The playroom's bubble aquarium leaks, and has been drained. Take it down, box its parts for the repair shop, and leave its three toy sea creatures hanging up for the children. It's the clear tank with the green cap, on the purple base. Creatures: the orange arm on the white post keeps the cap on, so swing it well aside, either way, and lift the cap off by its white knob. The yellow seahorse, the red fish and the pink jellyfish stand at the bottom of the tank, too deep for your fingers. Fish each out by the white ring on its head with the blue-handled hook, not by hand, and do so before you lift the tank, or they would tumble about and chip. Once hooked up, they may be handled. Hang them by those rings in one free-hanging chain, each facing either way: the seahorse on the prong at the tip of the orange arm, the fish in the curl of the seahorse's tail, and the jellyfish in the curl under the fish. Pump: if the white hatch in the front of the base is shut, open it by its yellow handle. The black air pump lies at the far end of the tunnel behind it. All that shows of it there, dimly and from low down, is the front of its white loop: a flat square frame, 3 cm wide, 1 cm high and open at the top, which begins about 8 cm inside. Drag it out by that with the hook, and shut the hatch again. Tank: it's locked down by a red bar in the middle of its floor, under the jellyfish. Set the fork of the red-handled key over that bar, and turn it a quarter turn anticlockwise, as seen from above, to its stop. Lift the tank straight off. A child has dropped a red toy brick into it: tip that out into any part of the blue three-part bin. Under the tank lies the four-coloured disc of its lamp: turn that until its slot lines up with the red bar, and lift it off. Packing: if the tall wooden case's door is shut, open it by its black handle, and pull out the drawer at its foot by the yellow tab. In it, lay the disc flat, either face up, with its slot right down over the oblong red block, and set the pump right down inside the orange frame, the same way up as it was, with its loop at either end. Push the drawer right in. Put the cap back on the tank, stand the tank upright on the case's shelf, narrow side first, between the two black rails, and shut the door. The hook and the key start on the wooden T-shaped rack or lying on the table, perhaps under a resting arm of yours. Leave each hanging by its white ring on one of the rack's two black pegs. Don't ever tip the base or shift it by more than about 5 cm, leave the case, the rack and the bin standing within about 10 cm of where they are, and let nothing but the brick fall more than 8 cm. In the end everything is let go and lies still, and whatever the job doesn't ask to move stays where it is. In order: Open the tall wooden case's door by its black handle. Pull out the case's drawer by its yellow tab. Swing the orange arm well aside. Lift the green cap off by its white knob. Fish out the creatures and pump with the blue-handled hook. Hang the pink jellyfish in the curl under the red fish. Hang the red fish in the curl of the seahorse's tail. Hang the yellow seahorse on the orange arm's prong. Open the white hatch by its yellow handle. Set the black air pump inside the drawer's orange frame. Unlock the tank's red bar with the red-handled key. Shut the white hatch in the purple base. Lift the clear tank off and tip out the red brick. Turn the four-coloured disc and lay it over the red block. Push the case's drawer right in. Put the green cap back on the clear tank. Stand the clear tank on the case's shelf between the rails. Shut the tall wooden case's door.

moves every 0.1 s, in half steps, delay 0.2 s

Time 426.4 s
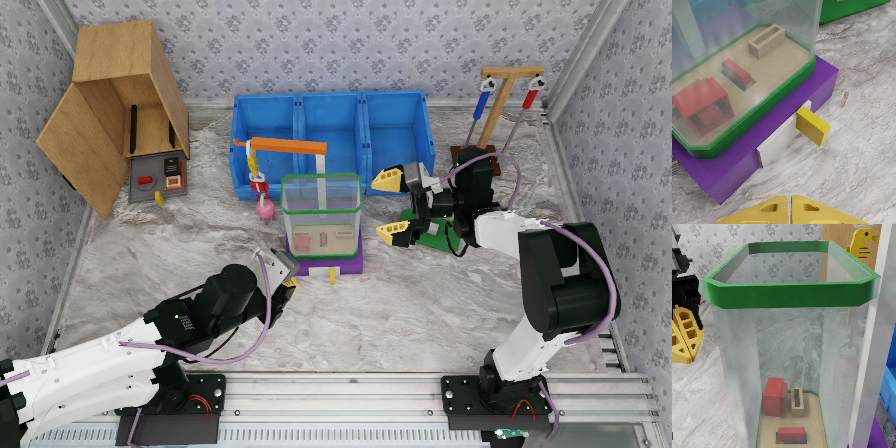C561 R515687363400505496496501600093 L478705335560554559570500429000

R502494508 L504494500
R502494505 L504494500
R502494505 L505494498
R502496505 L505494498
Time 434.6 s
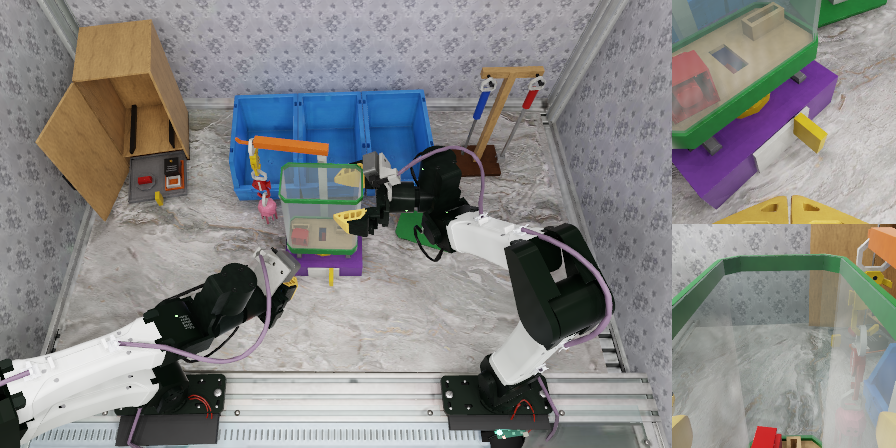C561 R497679363400506503503502600076 L479705335561553559570500428000

R498480503519496506490
R496480503520498505490
R496480503520498505490
R498480503520498505490
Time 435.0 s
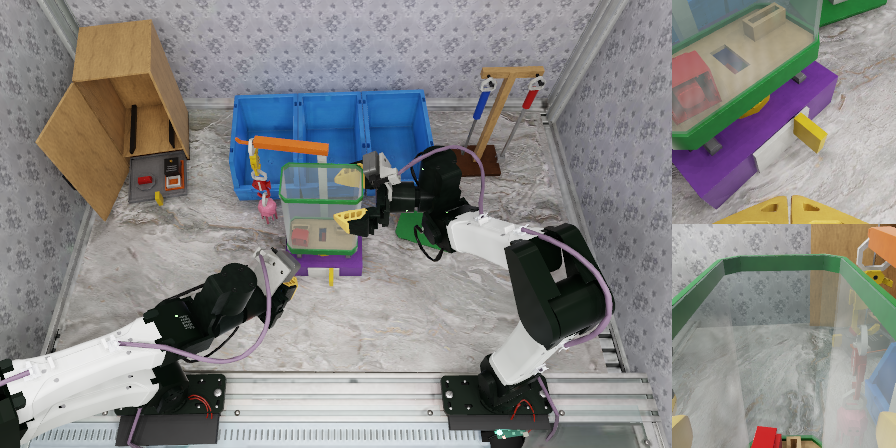C561 R497679363400506503503502600076 L479705335561553559570500428000

R498480503520498505490
R496480503520498505490
R496480503520498505490
R498480503520498505490
R496458500520496505490
R496436495518494505490
R509414484518490505490
R522398473519484506490
R546408475514488503490
R563428485509494500490
R564452492505500498490
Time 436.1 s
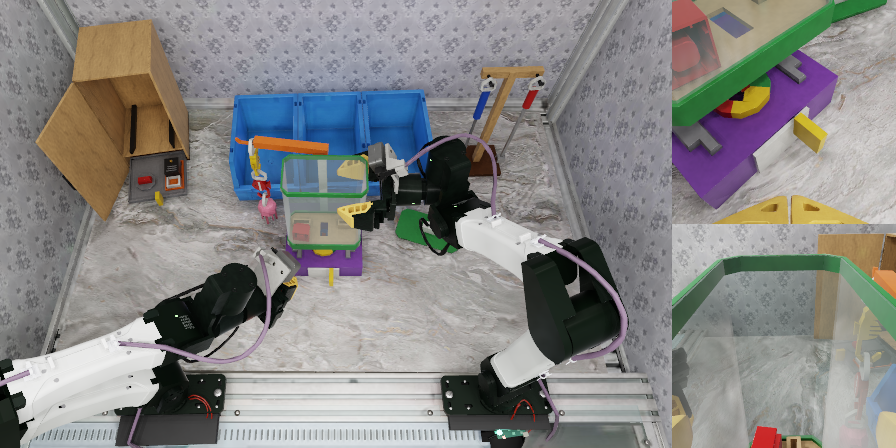C561 R500668361400504500500500600076 L479705335561553559570500428000

R567466499504510497490
R569470500504520497490
R562474500505522498490
R555488504504530497490
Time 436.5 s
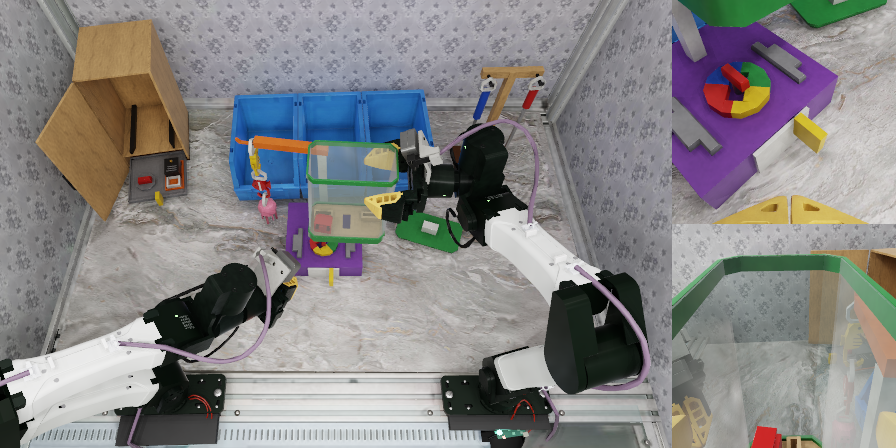C561 R511659360400504505506501600076 L479705335561553559570500428000

R547508515495538497490
R552516522490548497490
R560510527490556497490
R567496528497560498490
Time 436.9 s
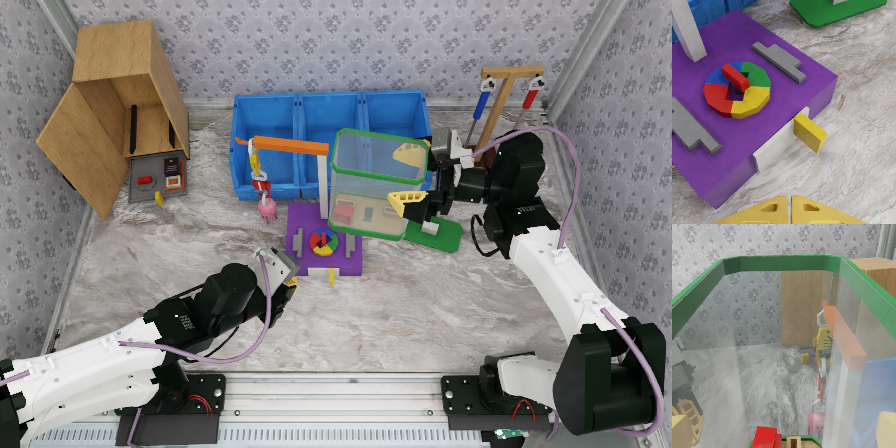C561 R522654358403503523523501597076 L479705335561553559570500428000

R568486529500560500490
R564482538499560502490
R559482547497560505490
R541474569493560512490
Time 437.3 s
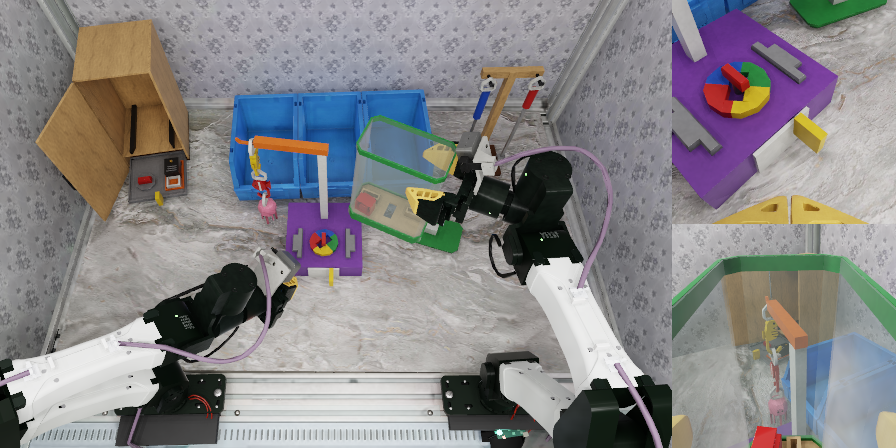C561 R531651359411503546546503589076 L479705335561553559570500428000

R529464587490560517490
R517464601487558520490
R505456606487554523490
R504454608487554523490
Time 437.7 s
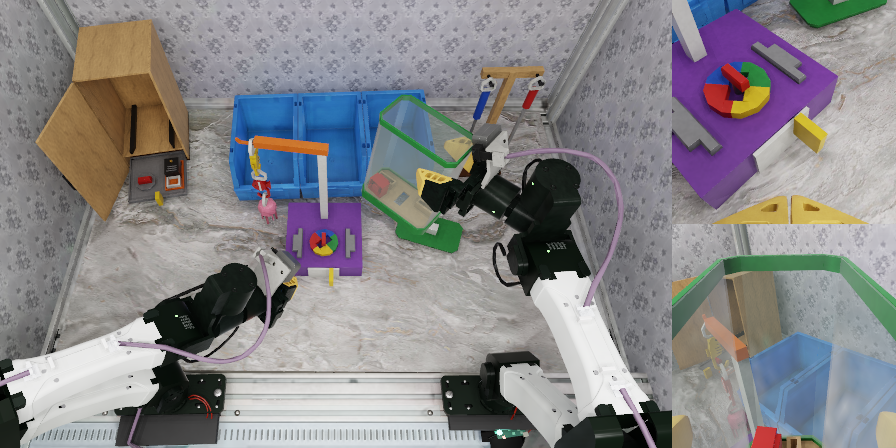C561 R536649365426504567567513573076 L479705335561553559570500428000

R506454607487552523490
R506454604489552524490
R504452603490550522490
R499450600490550522490
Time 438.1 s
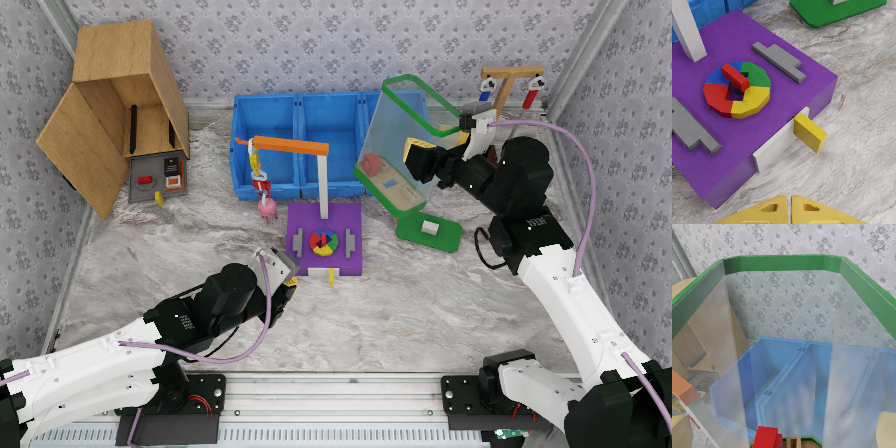C561 R534650378442511580579531553076 L479705335561553559570500428000

R498448598492548523490
R497450595492548523490
R497454595492548523490
R495458594489548524490
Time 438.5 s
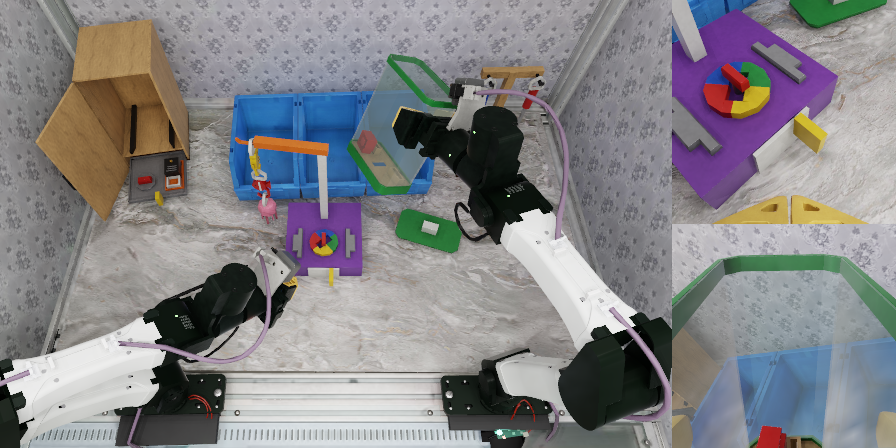C561 R533650391459520589585545529076 L479705335561553559570500428000

R494462593487548523490
R488466590487546523490
R485470588486544524490
R474476579484540528490
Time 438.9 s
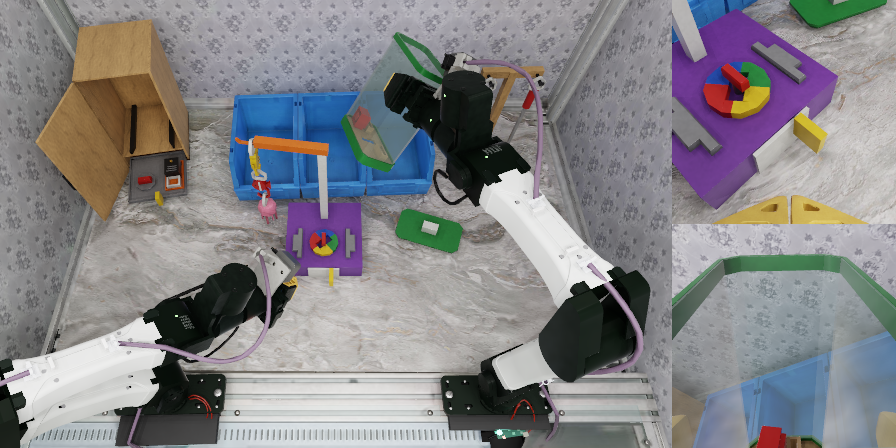C561 R532649404476530592584555504076 L479705335561553559570500428000

R463484573484534532490
R452498558482528536490
R442512546479522537490
R432526535476514539490
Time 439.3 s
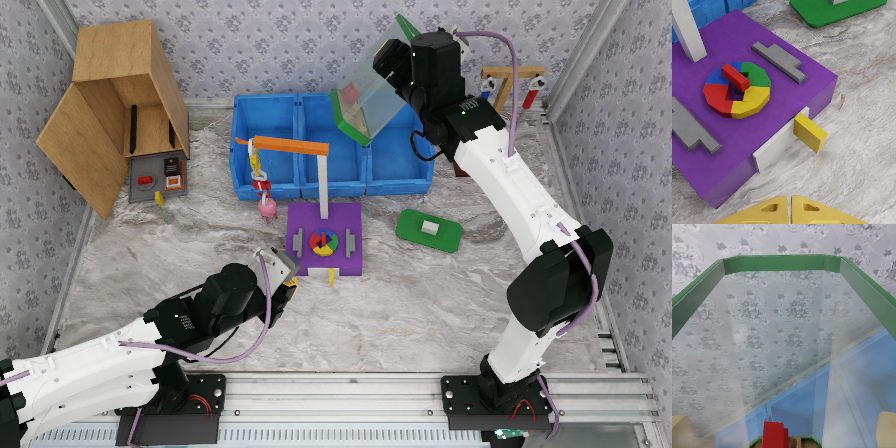C561 R528647415487540591574565483076 L479705335561553559570500428000

R423534530475510541490
R415534528475504541490
R406532528476500544490
R406528528479498546490
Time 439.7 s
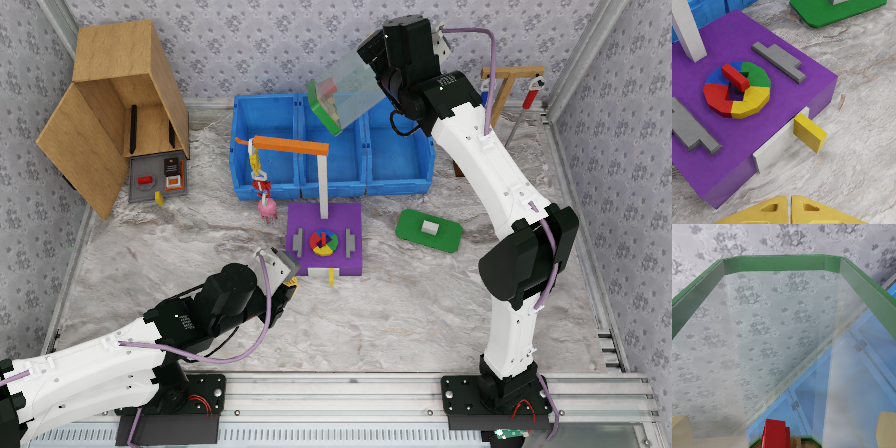C561 R520651419485551585559574466076 L479705335561553559570500428000

R410524525482496545490
R422526525483496546490
R428526526484494544490
R434526527487492543490
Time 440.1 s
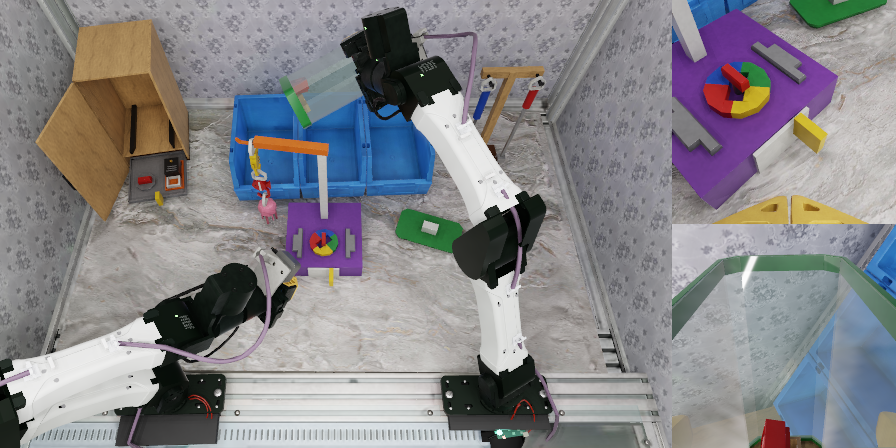C561 R509655421475558578542579455076 L479705335561553559570500428000

R437524531489490544490
R440526533490490542490
R446524539492490543490
R456528542491492541490
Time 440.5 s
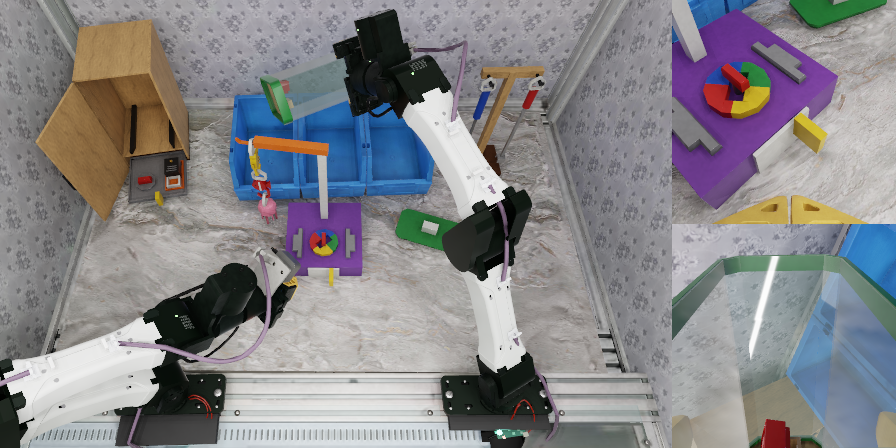C561 R502661421463561570527579445076 L479705335561553559570500428000

R463528541492492539490
R464524535493488537490
R461526529493486537490
R459526523492482535490
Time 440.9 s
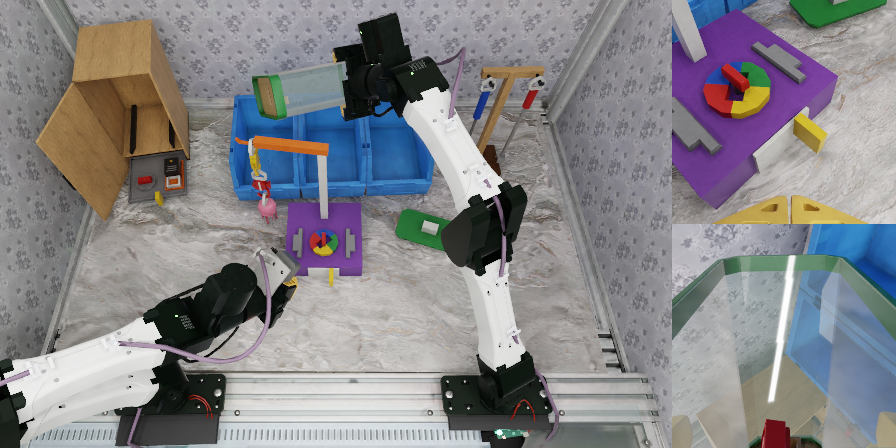C561 R500666423453563562515575435076 L479705335561553559570500428000

R461524517490480534490
R464514514493478533490
R470514513493476533490
R478518511492474530490
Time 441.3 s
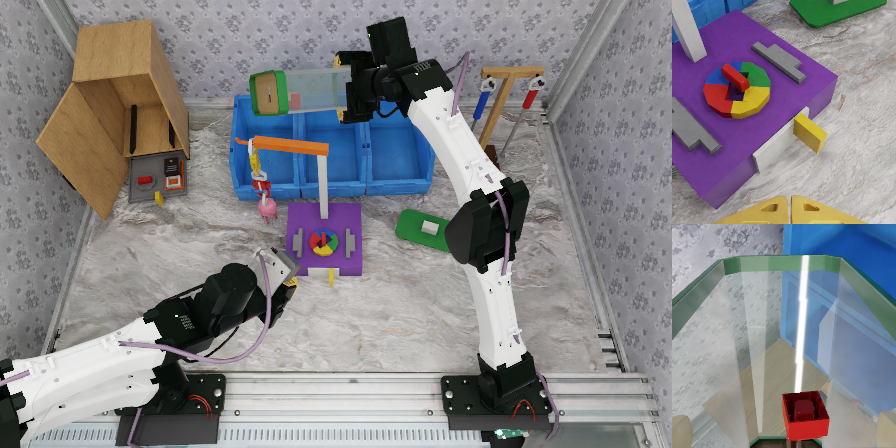C561 R499670422443562554507569428076 L479705335561553559570500428000

R482516508491474529490
R485508506491472529490
R487506499491472529490
R489500496491470529490
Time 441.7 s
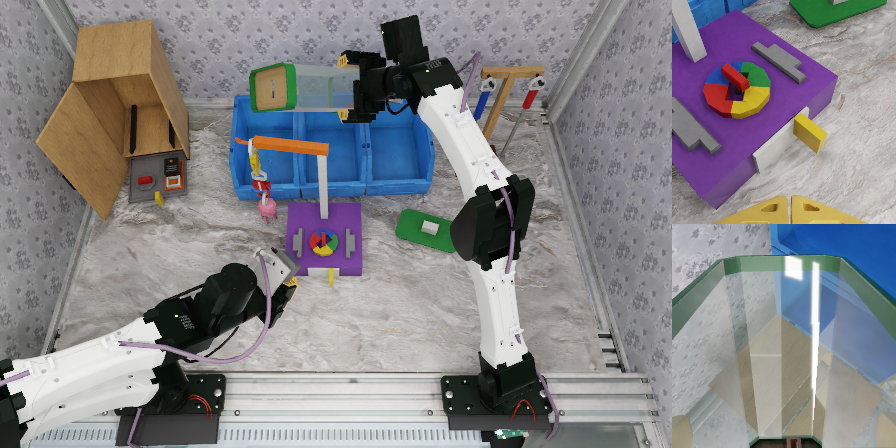C561 R500670422433559546503564423076 L479705335561553559570500428000

R489494491491470529490
R489496491488470530490
R489500491487470532490
R489506491485472531490
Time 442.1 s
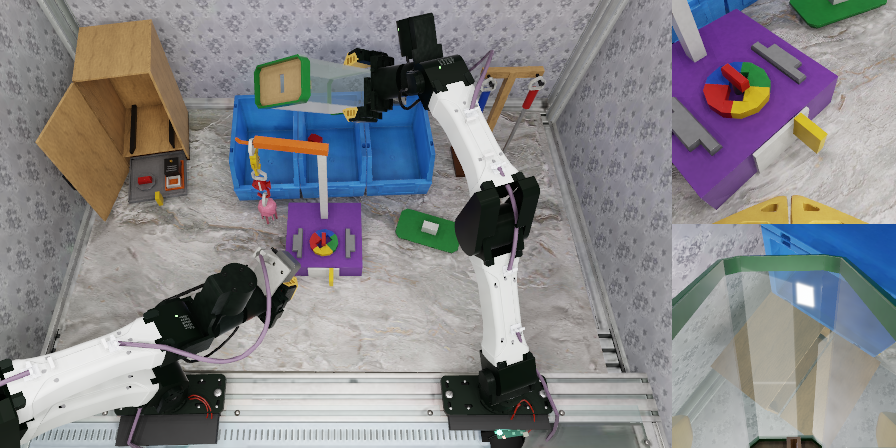C561 R502669421424554538501559419076 L479705335561553559570500428000

R488510489483472530490
R490510490483472530490
R491508488485474531490
R494512490487476527490
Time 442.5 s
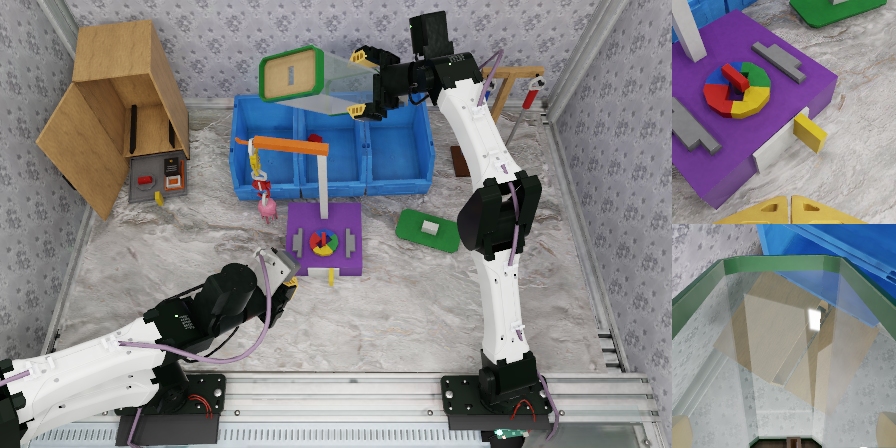C561 R504668421417547530500553415076 L479705335561553559570500428000

R495516493488478525490
R488522498493482517490
R482532499496484511490
R478542502499486506490
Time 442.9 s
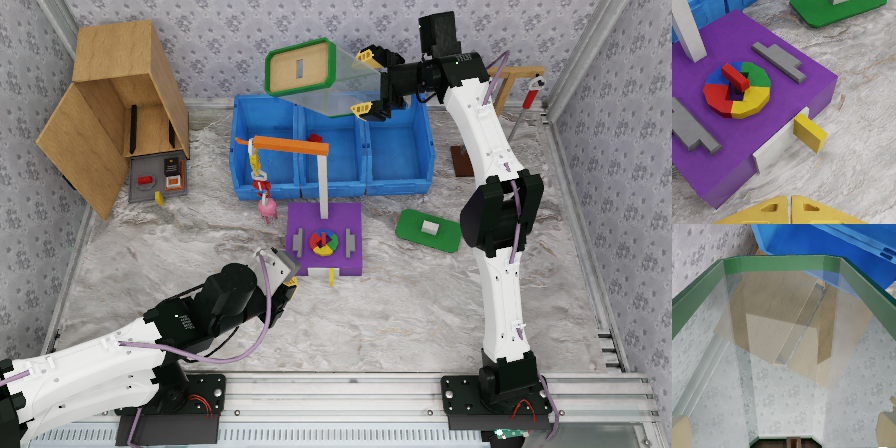C561 R506667420412542524499547412076 L479705335561553559570500428000

R478542502499486506490
R478546502497486505490
R479544504498488503490
R481548505498488503490
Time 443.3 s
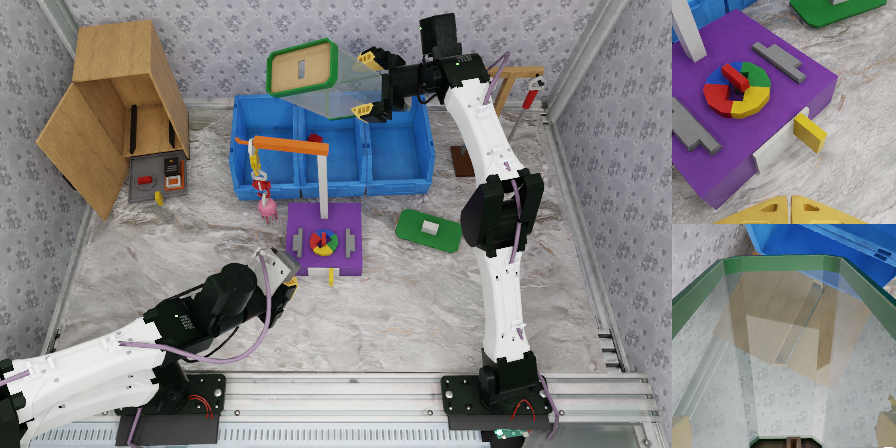C561 R506669420412542523499545411076 L479705335561553559570500428000

R481548505498488503490
R482544504498488503490
R482540504498488503490
R482538504500488504490
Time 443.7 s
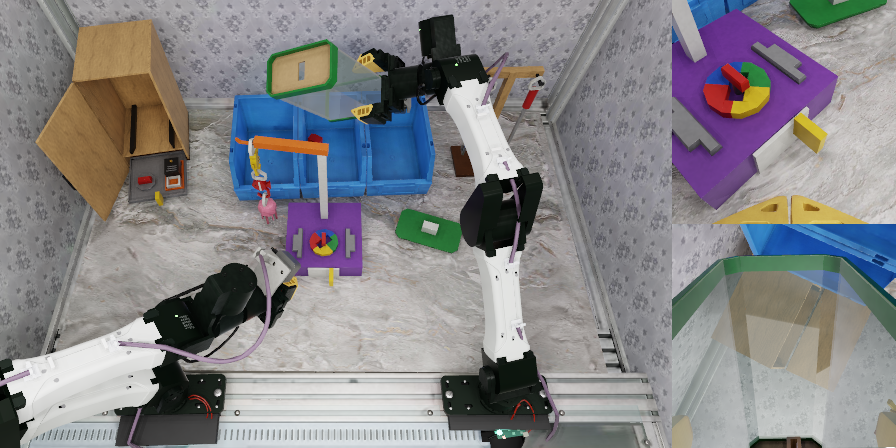C561 R506670421412543523499545410076 L479705335561553559570500428000

R481538501500488504490
R481532501500488504490
R481530501500488504490
R481528501502488505490
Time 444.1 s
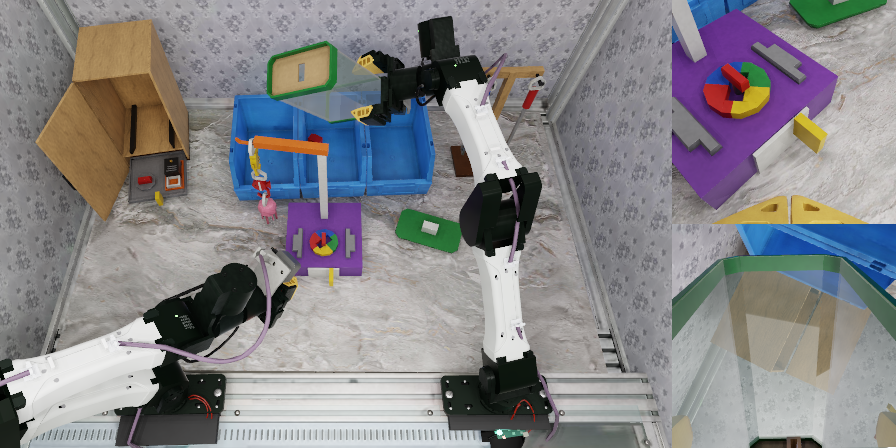C561 R506672421413543522499544410076 L479705335561553559570500428000

R481528501502488505490
R481528501502488505490
R481528501502488505490
R481528501502488505490
R484526500502488505490
R487522499502490505490
R490508497503492504490
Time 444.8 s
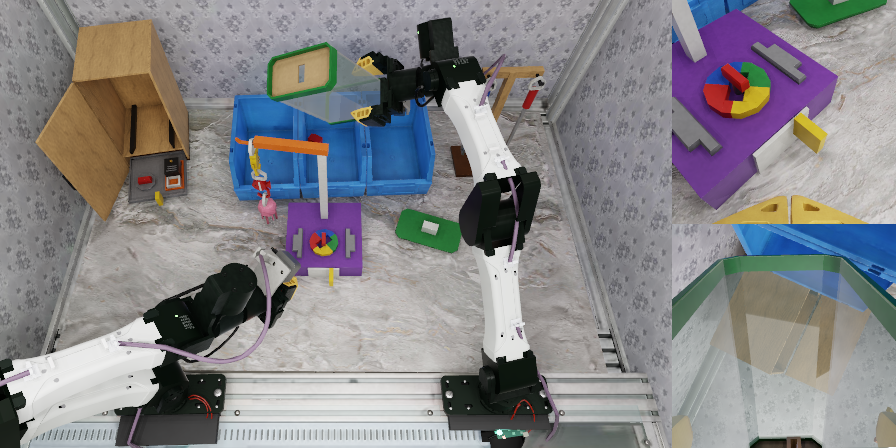C561 R506673422413543522499543410076 L479705335561553559570500428000

R491496495504492505490
R491488495506492506490
R491488495504492505490
R491488495504492505490
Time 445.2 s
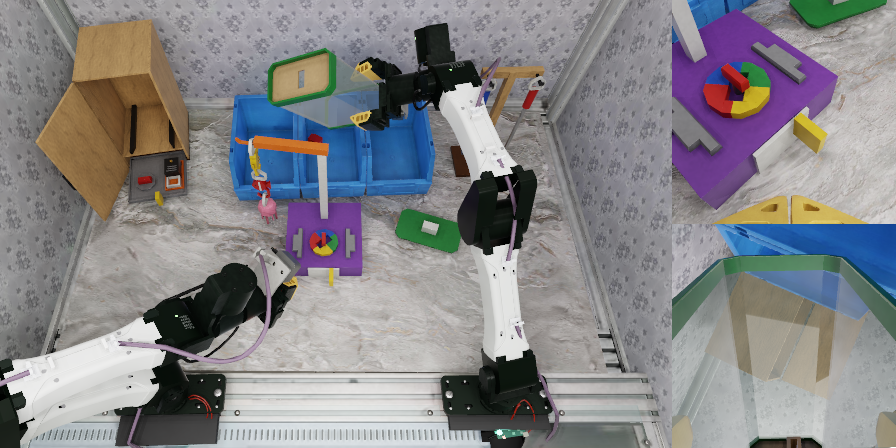C561 R506677422412544520500542409076 L479705335561553559570500428000

R492488493504492505490
R492486489503494504490
R492482489503494504490
R492484489503494504490
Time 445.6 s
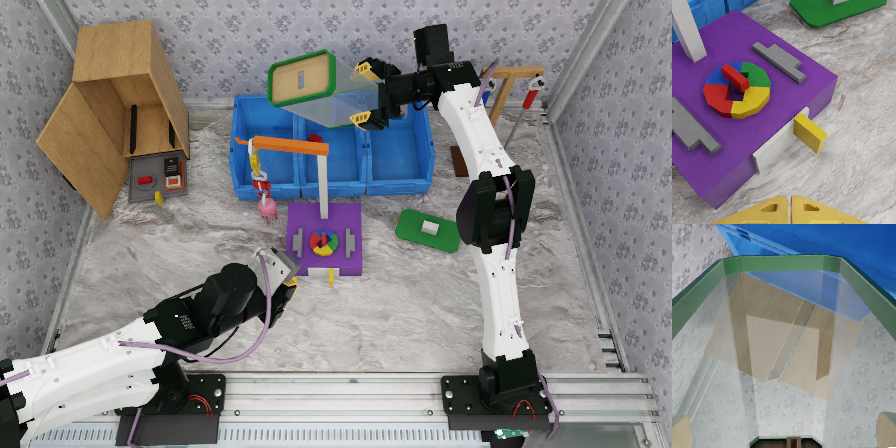C561 R506677423412543520500543410076 L479705335561553559570500428000

R492482489503494504490
R493488496512500491490 L517494510502516501540
R494492503522506478490 L536490518503534502540
R489494508528512470490 L544494543503542506540
R486490508531514465490 L547504556500546512537
R487480507529514468490 L542506549499544511528
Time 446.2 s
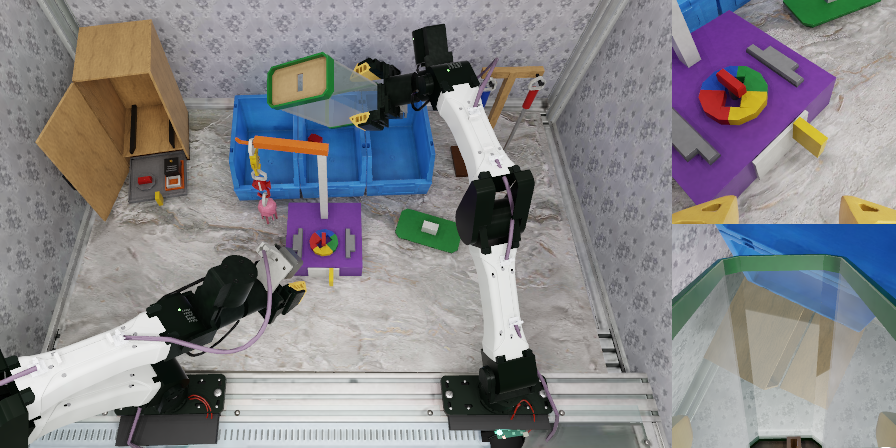C561 R505680424416548524501547412076 L481705339563556553564501423048

R490454510538516469490 L535516545493544512510
R490440513543520469490 L527526545488544516500
R496432511540518474490 L517530528487534515500
R494422510542518473490 L515534527486530517500
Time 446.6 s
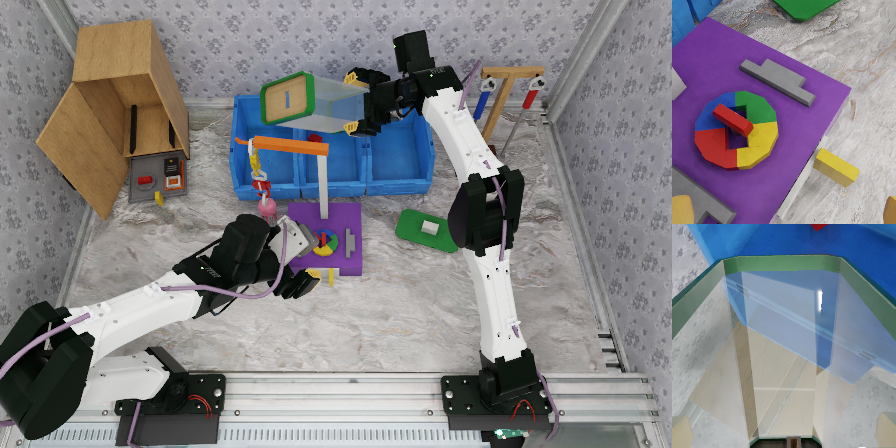C561 R502687425425559531505551414076 L485708349566562542552502415075

R492416509543518472490 L516530529485528514500
R496416507541518477490 L512526532486524513500
R499408506544516474490 L508524527487518511500
R502398508549514470490 L506524515486516508500
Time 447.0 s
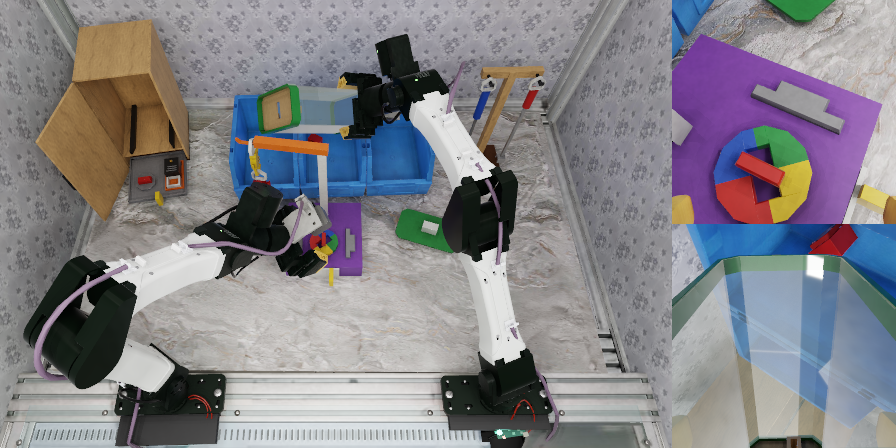C561 R500689425437567540508557418076 L489710359566567533542503409075

R513384510553514463490 L503522502489510508500
R518376508555512460490 L496526491489506508500
R531372506554512457490 L491524479489504508500
R540370502552510456490 L490524481489504508500
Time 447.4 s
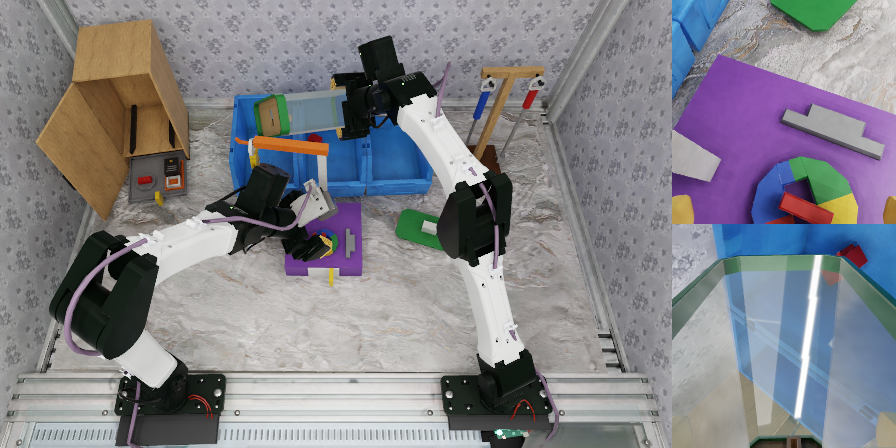C561 R498687425449570549516564425076 L491710365566569529537504407075

R553366500552512453490 L492524482490502506500
R561356498552512453490 L492522482490502506500
R552360497546510466490 L492522482488502505500
R552350497550508468490 L492522482488502505500
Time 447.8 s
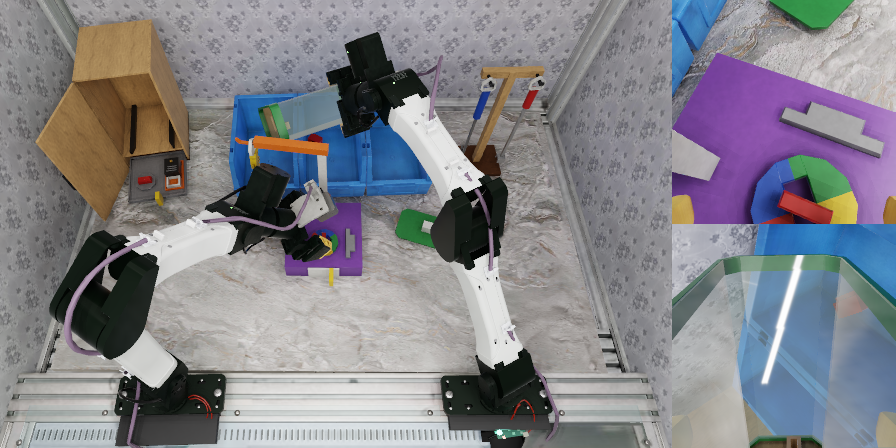C561 R499683425463572559531569434076 L491711365566569529537504407075

R543362497542508478490 L492522482490502506500
R546358496547510474490 L492522482490502506500
R547358499552508469490 L492522482488502505500
R551352499558506466490 L492522482488502505500
